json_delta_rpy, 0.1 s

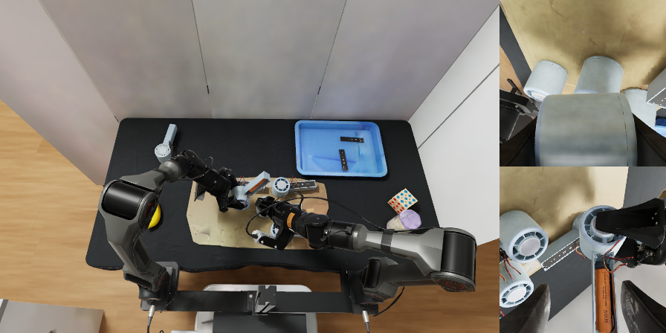R 191 -15 185, 53 48 -70, 11 78 62, 52. L 241 69 113, -18 -67 -72, 96 6 -29, 56. Camera -110 30 1013, 46 1 -89, 2 -100 0

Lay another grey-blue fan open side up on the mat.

{"left": {"position": {"x": -7.9, "y": -2.9, "z": -1.4}, "rotation": {"roll": 0.3, "pitch": 1.8, "yaw": 1.9}, "grip": 0.15}}
